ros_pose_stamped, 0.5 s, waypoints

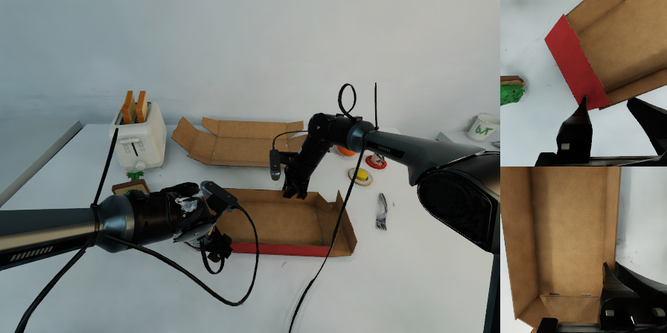R 402 -88 56, 0 24 -97, 100 -4 -1, 11. L 257 123 63, 32 7 -94, -51 -83 -23, 69. Camera 15 32 512, 73 -2 -68, -1 -100 2
right_pose: {position: {x: 0.4021, y: -0.0876, z: 0.0561}, orientation: {x: -0.718, y: -0.686, z: -0.085, w: 0.086}}
right_gripper: {position: 0.0114}
left_pose: {position: {x: 0.2568, y: 0.1233, z: 0.0631}, orientation: {x: -0.945, y: 0.282, z: -0.147, w: 0.079}}
left_gripper: {position: 0.0695}

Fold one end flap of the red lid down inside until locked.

right_pose: {position: {x: 0.3969, y: -0.0833, z: 0.0597}, orientation: {x: -0.714, y: -0.688, z: -0.083, w: 0.101}}
right_gripper: {position: 0.0352}
left_pose: {position: {x: 0.2543, y: 0.1118, z: 0.0583}, orientation: {x: -0.936, y: 0.309, z: -0.155, w: 0.063}}
left_gripper: {position: 0.0689}
